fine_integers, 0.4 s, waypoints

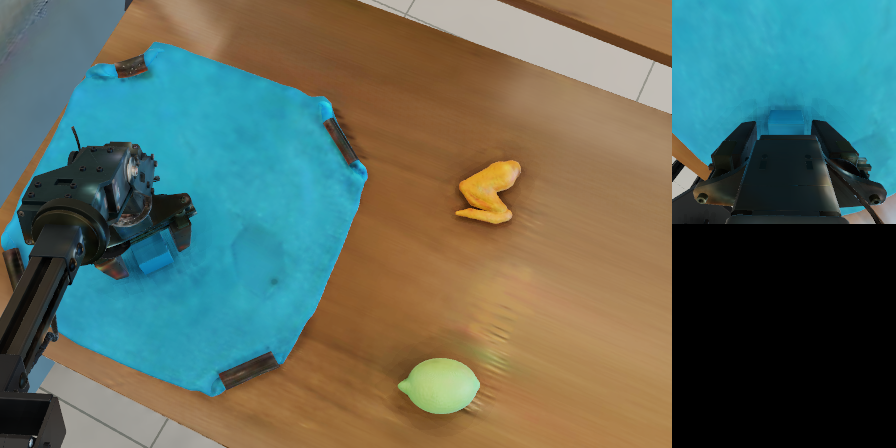R 251 118 26, 0 0 -100, 82 -58 0, 47. Camera 105 -149 723, 33 17 -93, 46 -89 0
25130,11771,2622,-27877,-14449,47,4740

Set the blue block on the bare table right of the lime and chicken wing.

25183,11898,1934,-27897,-14451,21,4740
